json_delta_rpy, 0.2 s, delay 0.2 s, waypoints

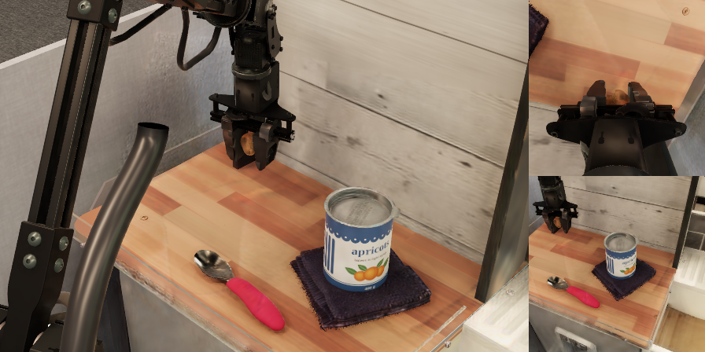R 359 196 68, 0 -1 -100, -31 95 -1, 24. Camera -148 -392 549, 56 62 -55, 75 -67 0

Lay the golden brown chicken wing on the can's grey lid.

{"arm": {"position": {"x": -11.0, "y": -57.3, "z": 40.0}, "rotation": {"roll": 0.3, "pitch": -0.3, "yaw": 0.1}, "grip": 0.36}}
